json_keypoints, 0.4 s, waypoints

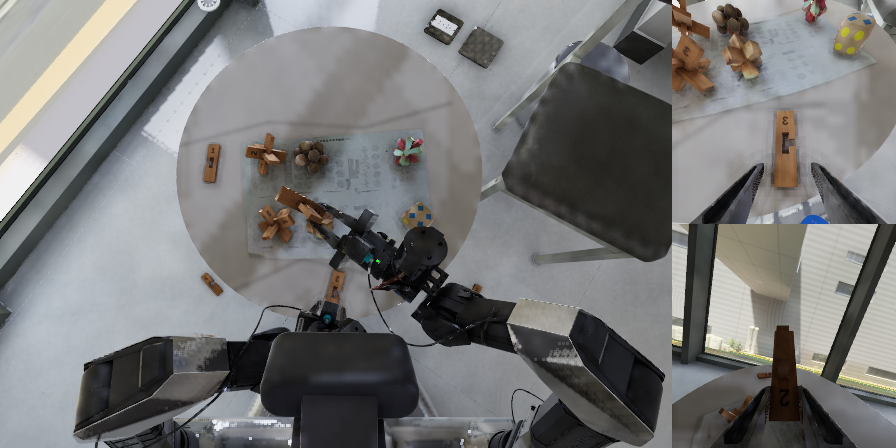R 398 37 632, 60 78 -17, 79 -55 27, 25. L 231 25 473, 43 -12 -89, -26 -97 0, 46. Camera 302 0 1161, 15 2 -99, 0 -100 -2
{"right": {"points": [326.5, -56.9, 652.4, 380.8, 49.2, 625.8, 416.1, 24.8, 637.9]}, "left": {"points": [178.7, 39.2, 579.7, 222.2, -7.0, 472.8, 239.3, 56.3, 472.5]}}

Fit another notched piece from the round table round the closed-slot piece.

{"right": {"points": [325.9, -54.8, 649.9, 389.4, 44.7, 626.2, 405.3, 33.9, 631.7]}, "left": {"points": [176.2, 41.1, 554.9, 218.3, -4.5, 447.0, 235.8, 59.4, 447.2]}}
